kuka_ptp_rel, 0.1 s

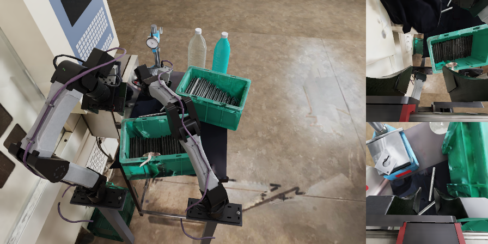R joints 38 141 125 -40 40 47, 514 54 77, 73 -25 -63, -36 -93 -5, 37. L joints -21 72 100 -92 -11 -19, 199 176 301, 47 2 -88, 2 -100 -1, 87. Camera -326 -149 956, 61 8 -79, 13 -99 0

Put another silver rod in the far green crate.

R: PTP_REL {A1 0.06, A2 -0.04, A3 -0.03, A4 0.00, A5 0.20, A6 -0.02}
R: GRIP(37.4)
